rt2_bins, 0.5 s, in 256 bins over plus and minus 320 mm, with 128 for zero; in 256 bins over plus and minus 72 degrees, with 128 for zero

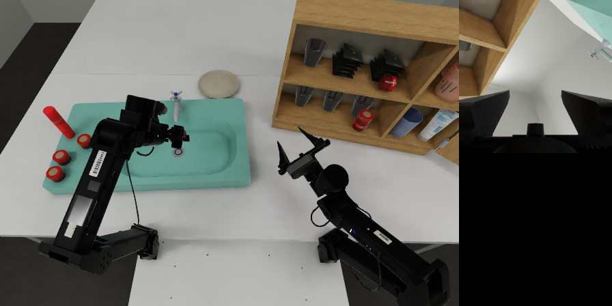R 275 -148 206, 86 48 18, -30 76 -57, 73. L 263 196 229, 58 -32 -75, 31 94 -16, 47. Camera -193 29 837, 54 1 -84, 1 -100 0

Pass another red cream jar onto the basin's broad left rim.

0 141 76 116 154 141 100 40 130 182 114 128 151 172 156
